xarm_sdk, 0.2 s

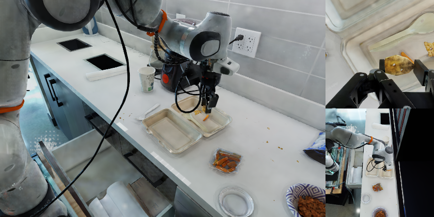R 635 -116 93, 0 -1 -100, 59 80 -1, 49. Camera 32 -481 576, 57 58 -58, 71 -70 0
arm.set_servo_cartesian([634.8, -116.3, 92.5, -179.3, 0.2, 143.6])
arm.set_gripper_position(471)

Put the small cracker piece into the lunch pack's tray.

arm.set_servo_cartesian([655.9, -83.9, 92.5, -179.8, 0.0, 149.6])
arm.set_gripper_position(470)
